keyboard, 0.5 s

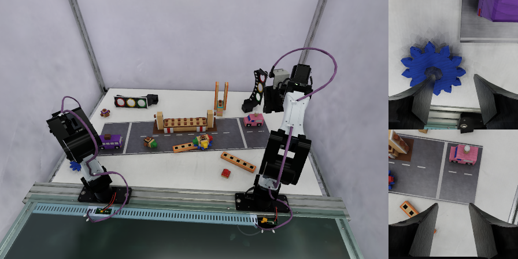R 303 579 734, -16 62 77, 98 0 21, 48. L -483 787 641, -2 95 32, 100 0 7, 60. Camera 819, -1 69 73, 100 1 0

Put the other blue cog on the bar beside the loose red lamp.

R> x1 L> f3 x1
